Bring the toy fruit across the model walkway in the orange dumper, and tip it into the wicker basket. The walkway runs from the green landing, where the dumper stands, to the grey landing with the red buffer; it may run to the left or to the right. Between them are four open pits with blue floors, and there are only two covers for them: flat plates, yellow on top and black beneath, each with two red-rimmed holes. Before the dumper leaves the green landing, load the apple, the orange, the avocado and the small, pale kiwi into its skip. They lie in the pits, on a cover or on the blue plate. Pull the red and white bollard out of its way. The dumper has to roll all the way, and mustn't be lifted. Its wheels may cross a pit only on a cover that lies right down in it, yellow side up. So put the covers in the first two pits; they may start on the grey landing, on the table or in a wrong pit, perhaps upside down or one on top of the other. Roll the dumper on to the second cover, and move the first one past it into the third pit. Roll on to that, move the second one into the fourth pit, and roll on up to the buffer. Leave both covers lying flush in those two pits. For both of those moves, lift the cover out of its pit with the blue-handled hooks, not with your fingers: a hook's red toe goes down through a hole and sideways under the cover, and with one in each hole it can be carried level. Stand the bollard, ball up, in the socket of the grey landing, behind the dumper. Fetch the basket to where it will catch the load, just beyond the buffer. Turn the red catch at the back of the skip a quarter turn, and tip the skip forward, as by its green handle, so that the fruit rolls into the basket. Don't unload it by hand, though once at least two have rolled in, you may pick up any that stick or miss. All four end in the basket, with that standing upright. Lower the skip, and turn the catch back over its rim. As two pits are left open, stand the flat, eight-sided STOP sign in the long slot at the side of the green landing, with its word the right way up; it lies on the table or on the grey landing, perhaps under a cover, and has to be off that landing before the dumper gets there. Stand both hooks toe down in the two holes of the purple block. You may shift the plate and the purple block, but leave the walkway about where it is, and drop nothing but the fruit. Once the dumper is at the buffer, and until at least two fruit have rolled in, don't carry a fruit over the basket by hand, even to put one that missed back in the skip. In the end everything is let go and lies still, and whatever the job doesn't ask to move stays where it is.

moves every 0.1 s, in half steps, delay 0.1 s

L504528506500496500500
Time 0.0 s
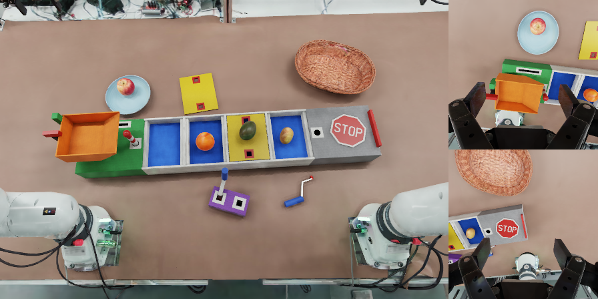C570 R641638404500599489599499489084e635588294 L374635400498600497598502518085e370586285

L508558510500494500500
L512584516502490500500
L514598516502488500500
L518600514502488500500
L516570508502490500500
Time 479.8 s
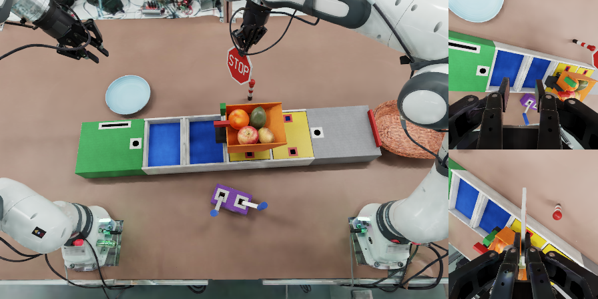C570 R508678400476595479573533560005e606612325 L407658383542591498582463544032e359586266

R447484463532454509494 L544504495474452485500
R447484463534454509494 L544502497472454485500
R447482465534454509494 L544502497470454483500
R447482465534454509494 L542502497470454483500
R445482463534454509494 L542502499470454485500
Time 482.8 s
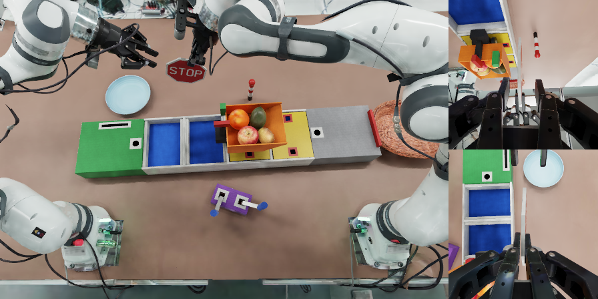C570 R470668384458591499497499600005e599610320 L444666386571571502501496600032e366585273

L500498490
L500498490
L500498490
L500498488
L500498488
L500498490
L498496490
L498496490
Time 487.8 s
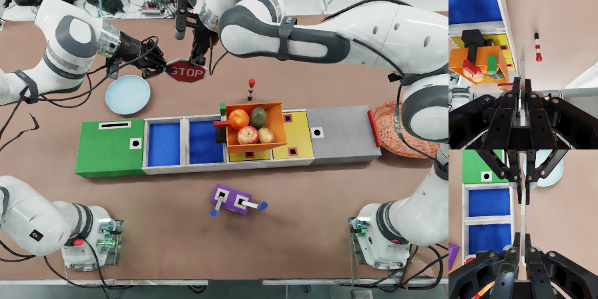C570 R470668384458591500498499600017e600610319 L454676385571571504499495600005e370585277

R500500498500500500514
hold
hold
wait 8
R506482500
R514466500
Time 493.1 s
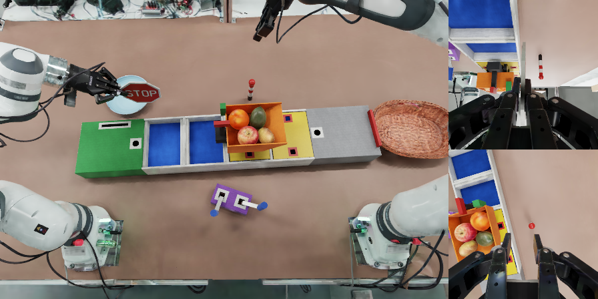C570 R524656402470595499519507598032e620595308 L409694374579561504495500600005e360585272

R590506510500510490500 L435520469504502490495
R602506510500512490500 L425526466502502490495
R584504506500510492500 L439522473502502492495
R588504502500510492500 L435528475502502492495
R592504498500512490500 L431534474502502492495
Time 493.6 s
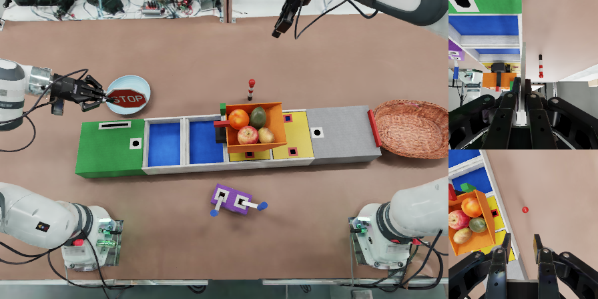C570 R538657405474597499526508596032e622593305 L398697370582557506494499600005e358586272

R602504496500512490500 L421542472500502492495
R586504496500510492500 L434538479500502494495
R590502492502510492500 L434538481500502494495
R594504488502512492500 L432538482502504494495
R604504484500512490500 L422540480502504494495
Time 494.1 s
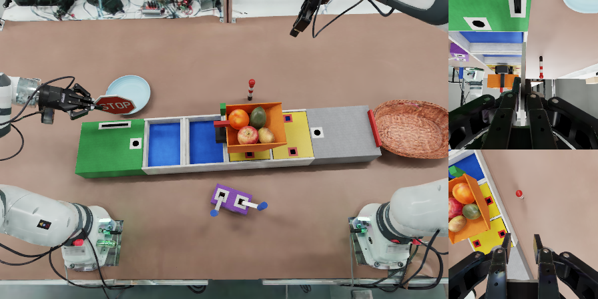C570 R552658405478598499532508594032e624591300 L386702366585553506493500600005e358586276

R586504484500510492500 L434534485502504496495
R588502480502510492500 L448536489500504496495
R591504476502512492500 L462538493
R601504470502512490500 L468542493
R585502474502510492500 L474534497
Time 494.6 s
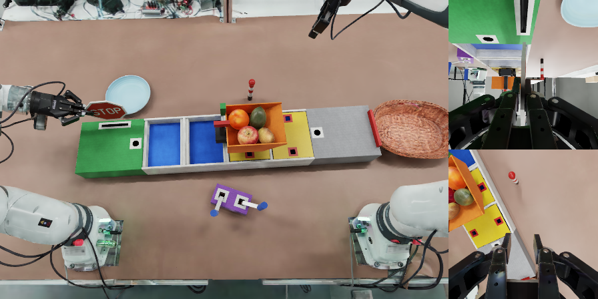C570 R567659404483599499539507592032e626588293 L378707363586552505494501600005e359587284

R587502470502510492500 L480536500
R589502466502510494500 L486536504
R599504462502512492500 L488540506504498494495
R581502468502510494500 L490532506504498494495
R583500464502510494500 L490524508504498496495
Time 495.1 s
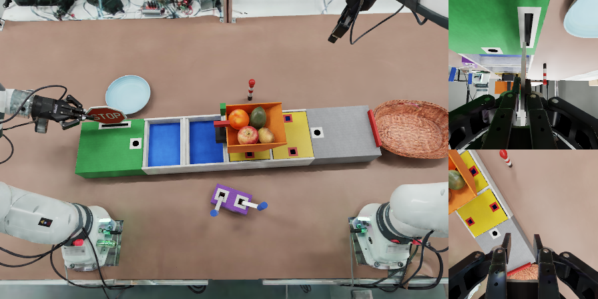C570 R582660400488599499545506589032e626587285 L376713362586552503495502600005e360588291

R587500462502510494500 L492514510506498496495
R597502460502512492500 L494504510506498496495
R581502466502510494500 L496502510506498496495
R583502464502510494500 L496500508506496496495
R585502464502510492500 L496502508506496496495
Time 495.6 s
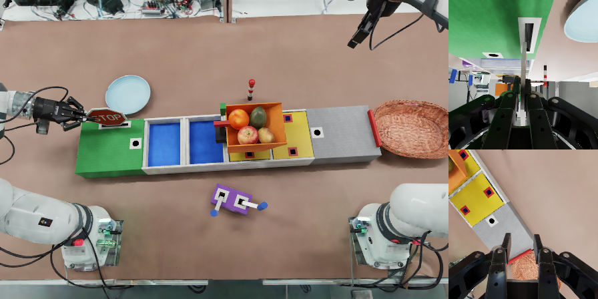C570 R596660395491600499551505586032e626586278 L375715362585552503495502600005e361589294

R597502460502512492500 L496502508506496496495
R581500468504510492500 L496502508506496496495
R587500466504510490500 L496502508506496496495
R587500466504508490500 L496502508506496496495
R589500466502508490500 L496502504504498496495
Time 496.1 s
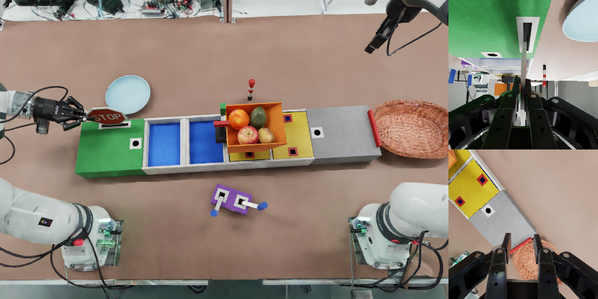C570 R608661390493600499557505582032e626586272 L375715363586552504494501600005e361589294

R587500468502508488500 L498504500
R569500474502504488500
R559500477502504488500
R552500479502502490500
R552500481504502490500
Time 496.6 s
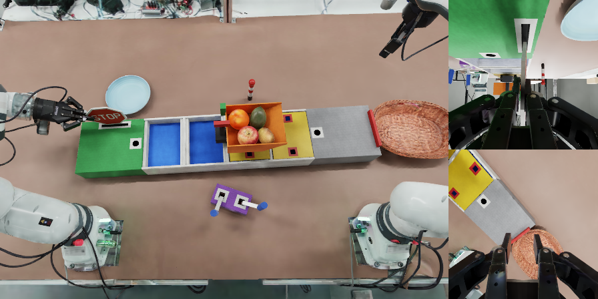C570 R617661387495600499560504580032e626586268 L375715362586551505494500600005e361589295

R550498483504502490500
R548498483504502490500
R546498485504502490500
R544498485504502490500
R544498485504502490500
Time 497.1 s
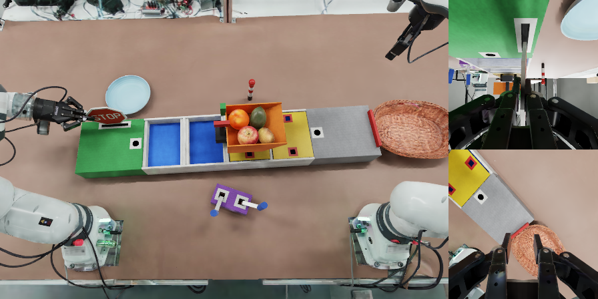C570 R622661385497600499562503578032e625586266 L375715363586550505494500600005e361590295

R540498487504500492500
R534496489504500492500
R528496491504498492500
R526496493504498492500
R524496493502498492500
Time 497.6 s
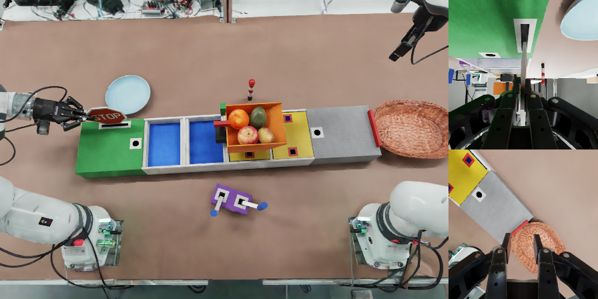C570 R623661385497600499563503578032e625586265 L375715363586550505494500600005e361590296

R524498493502498492500
R524498493502500492500
R524498493502500492500
R524498493502500492500
R524498493502500492500
R524498493502500492500
R520496494504500494500
R514496494
R506498498
hold
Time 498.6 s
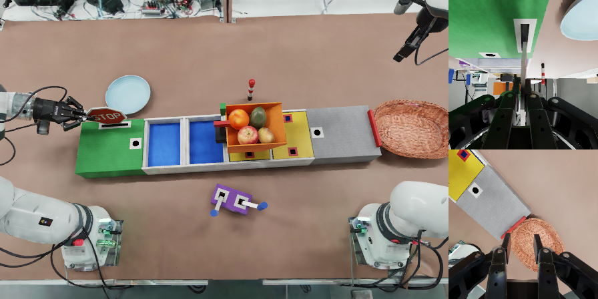C570 R626661383500600499563501578032e625586264 L375715363586550505494500600005e361590296

hold
R500500504
R500500506
R500500506
R500500506
R500500506
R500500506
hold
